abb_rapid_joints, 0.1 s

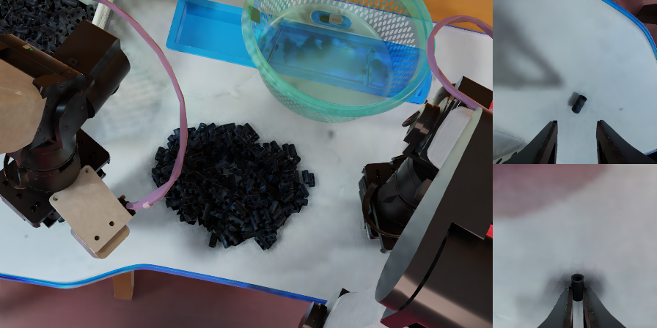R joints -43 86 34 -39 0 54, 147 -364 14, 0 1 -100, -99 11 0, 7. L joints -44 111 72 -52 0 101, 245 -5 49, -1 1 -100, -57 82 1, 27. Camera -40 -31 759, 36 -24 -90, -26 -95 15
T_ROB_R: MoveAbsJ [-42.6,86.0,34.2,-38.6,-0.2,54.0], vmax, fine, tool0;
T_ROB_R: g_MoveTo 6.5;
T_ROB_L: MoveAbsJ [-44.1,110.6,72.4,-52.4,-0.2,101.1], vmax, fine, tool0;
T_ROB_L: g_MoveTo 27.3;

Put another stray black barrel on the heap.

T_ROB_R: MoveAbsJ [-39.8,81.1,36.8,-45.4,0.2,55.1], vmax, fine, tool0;
T_ROB_R: g_MoveTo 3.0;
T_ROB_L: MoveAbsJ [-44.1,110.9,72.6,-52.5,-0.2,101.0], vmax, fine, tool0;
T_ROB_L: g_MoveTo 27.5;
